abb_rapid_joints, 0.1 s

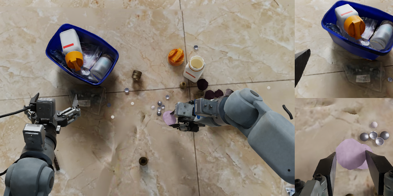R joints -51 52 -17 79 -3 -12 -45, 353 -96 54, 9 56 -82, 99 -16 0, 36. L joints 93 -70 -26 -115 -18 28 -6, 417 223 226, 80 -10 -59, -13 -99 0, 101. Camera 128 -2 1329, 23 -2 -97, -8 -100 0
T_ROB_R: MoveAbsJ [-50.8,52.5,-16.7,78.9,-2.9,-11.6,-45.0], vmax, fine, tool0;
T_ROB_R: g_MoveTo 36.1;
T_ROB_L: MoveAbsJ [92.7,-69.6,-26.1,-115.1,-18.1,28.3,-5.8], vmax, fine, tool0;
T_ROB_L: g_MoveTo 101.4;

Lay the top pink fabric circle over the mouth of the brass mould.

T_ROB_R: MoveAbsJ [-56.5,51.0,-15.5,85.9,-1.9,-15.9,-40.2], vmax, fine, tool0;
T_ROB_R: g_MoveTo 34.9;
